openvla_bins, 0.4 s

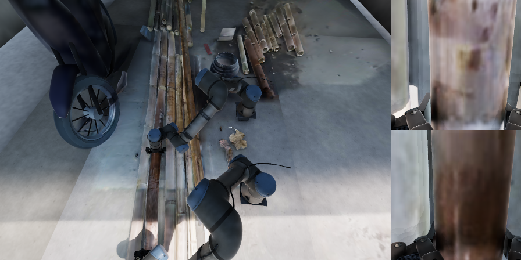R -299 185 1221, -17 51 84, 98 3 18, 68. L -254 761 886, 0 50 86, 100 -8 4, 71. Camera 1191, 0 -51 -86

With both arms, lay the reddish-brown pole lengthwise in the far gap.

128 129 131 128 128 128 81 128 129 131 128 128 128 90
